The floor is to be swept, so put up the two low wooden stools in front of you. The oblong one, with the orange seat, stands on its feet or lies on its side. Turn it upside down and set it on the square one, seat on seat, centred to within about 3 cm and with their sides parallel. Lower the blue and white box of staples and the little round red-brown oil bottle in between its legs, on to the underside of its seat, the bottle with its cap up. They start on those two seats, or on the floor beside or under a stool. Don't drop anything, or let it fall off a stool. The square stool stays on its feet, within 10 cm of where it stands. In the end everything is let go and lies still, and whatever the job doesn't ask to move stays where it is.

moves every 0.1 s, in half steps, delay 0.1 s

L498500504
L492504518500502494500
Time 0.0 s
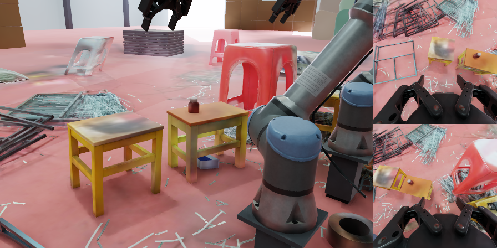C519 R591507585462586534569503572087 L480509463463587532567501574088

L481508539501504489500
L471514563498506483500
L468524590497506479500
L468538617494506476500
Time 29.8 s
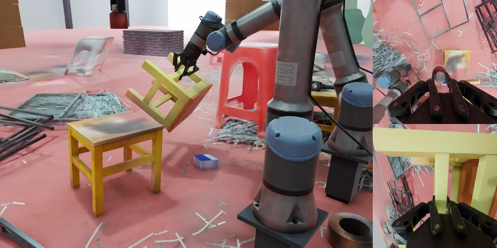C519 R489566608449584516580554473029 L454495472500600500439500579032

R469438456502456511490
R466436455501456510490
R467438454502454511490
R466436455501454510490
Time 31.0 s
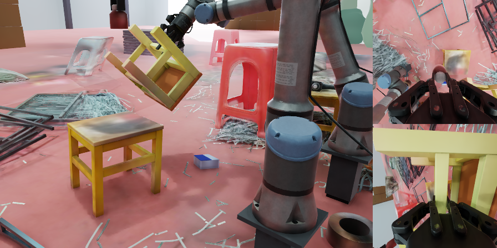C519 R472534584441573465563569536029 L454495472500600500439500579032

R482468473497476505490
R491484484498486504490
R493494493499494501490
hold
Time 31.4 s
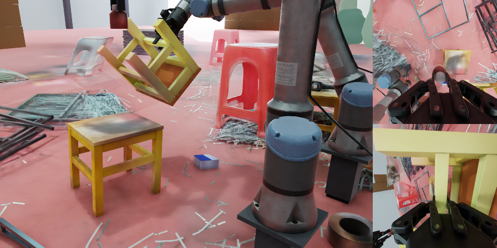C519 R469529580444571457557571543029 L454495472500600500439500579032

hold
hold
hold
R489500491
R465504472498500504490
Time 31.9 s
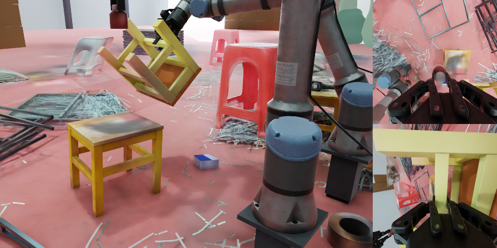C519 R469530580444571457557571542029 L454495472500600500439500579032

R431508446497502511490
R401512416492502515490
R383514387489502518490
R378516363486502518490
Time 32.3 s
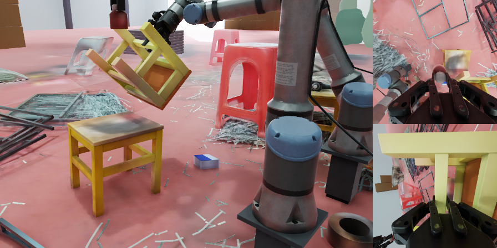C519 R456531570439565455552576539029 L454495472500600500439500579032

R383514347483502520490
R396512341482500519490
R414512343481498517490
R433508359482496516490
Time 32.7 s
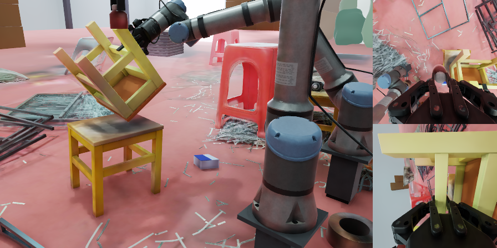C519 R436534542432553450543585531029 L454495472500600500439500579032

R454508385485498513490
R472504426491498508490
R489500467
R496502496
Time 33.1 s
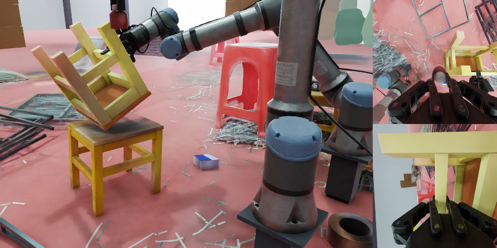C519 R428535523429543444536590524029 L454495472500600500439500579032

R500500500
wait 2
R500512500
R500524500
R500534500497500500490
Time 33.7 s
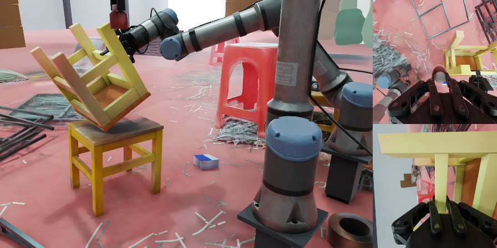C519 R428536523429543444536590524029 L454495472500600500439500579032

R499536499
R499532499
R500528500
R501524501
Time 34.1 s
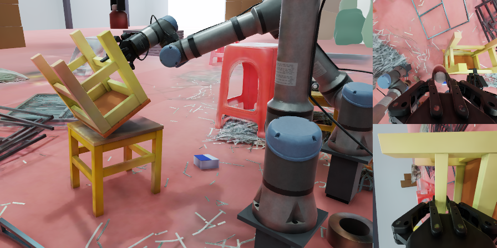C519 R428541523429543444536590523029 L454495472500600500439500579032

R509520508497500503490
R516518515494500508490
R523516520491500511490
R524518521491500511490
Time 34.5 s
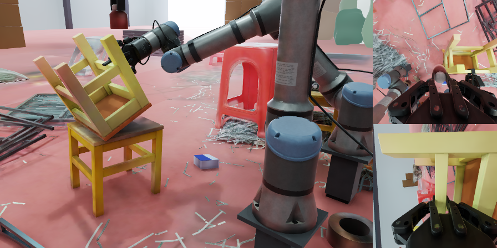C519 R430544524428539443533592521029 L454495472500600500439500579032

R524518518492500509490
R524520521492500509490
R516516515494500505490
R516518515493500507490
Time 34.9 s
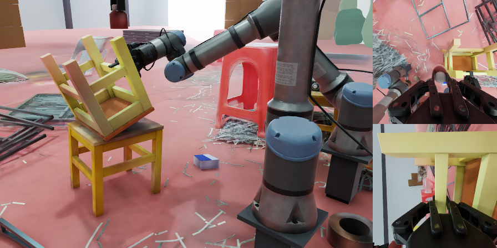C519 R434547527426530441526595516029 L454495472500600500439500579032

R516520515493502507490
R522524518491502511490
R522524518491502511490
R522526518491500511490
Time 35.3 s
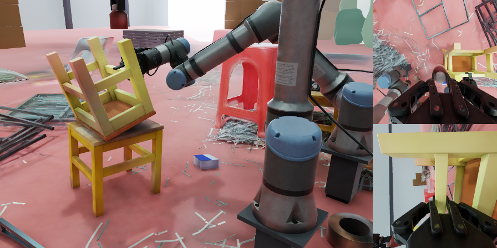C519 R437549529424524440521597512029 L454495472500600500439500579032

R519522515492500509490
R517524517492500509490
R517526517492502509490
R519530518491502511490
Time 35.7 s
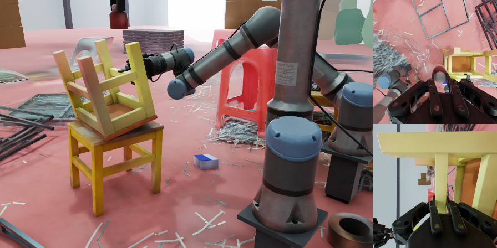C519 R441552532422514439513599506029 L454495472500600500439500579032

R520530517488502511490
R520532517488500511490
R515526514491500508490
R511522512494500508490
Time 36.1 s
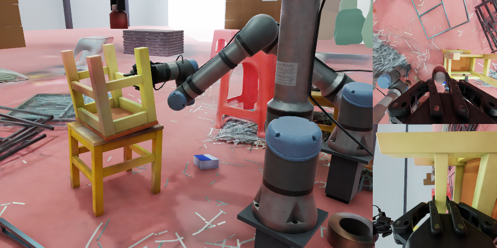C519 R444556534421505438506600500029 L454495472500600500439500579032

R505514509496502504529
R502510506499502501529
R500506503500502497529
R500504503500500497521
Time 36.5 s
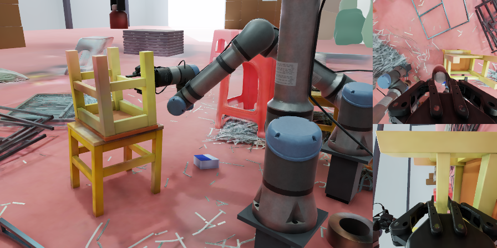C519 R445558535421501439503600498048 L454495472500600500439500579032

R499504501499500499510
R499504501
R500506503
R500506503
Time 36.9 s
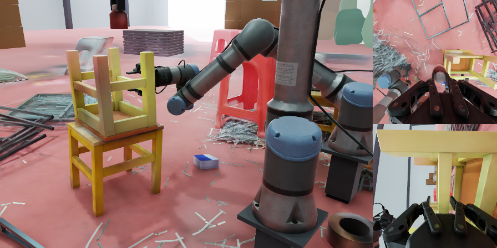C519 R445557535421501439503600498058 L454495472500600500439500579032

R499504501
R499502501
hold
hold
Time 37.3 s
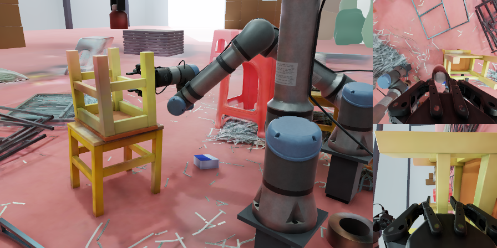C519 R445558535421502439504600498058 L454495472500600500439500579032

R509498508
R519496515
R527494521
R526488520
R526488520
R526486520
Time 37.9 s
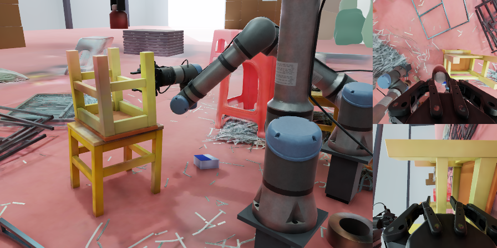C519 R450558539421502439504600497058 L454495472500600500439500579032

R527488521
R524488518
R537466542500500500510
R550442565500500500510
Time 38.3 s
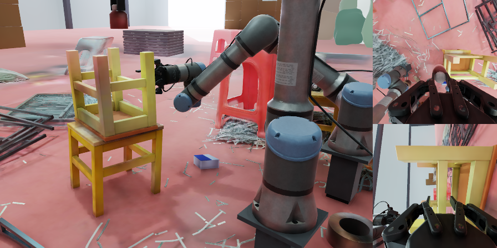C519 R454556543421502439504600497058 L454495472500600500439500579032

R561424587500500500519
R561424587501500501510
R561426587501500501519
R561426587501500501510
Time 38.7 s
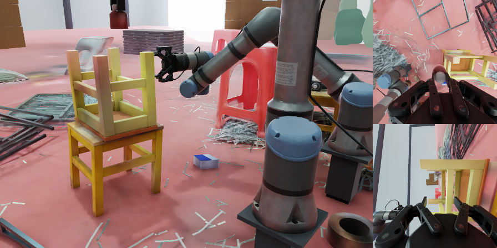C519 R464544558421502439504600498077 L454495472500600500439500579032

R541450555500500500510
R517474522
R500494497
R500496497
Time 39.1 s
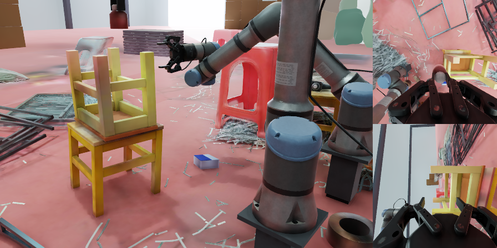C519 R470537567421502439504600498087 L454495472500600500439500579032

R500496497
R500496497
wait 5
R500476500506498495500
R500452500512496489500
R503410500524492482500
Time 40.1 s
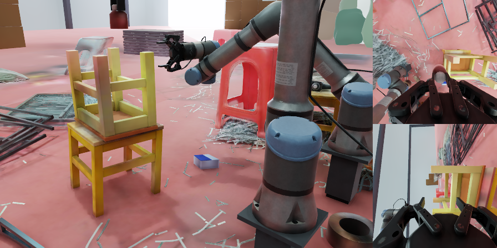C519 R470535566421504438506600500087 L454495472500600500439500579032

R503390500530492476500
R506370500534490472500
R503370500534492472500
R500414500522494483500
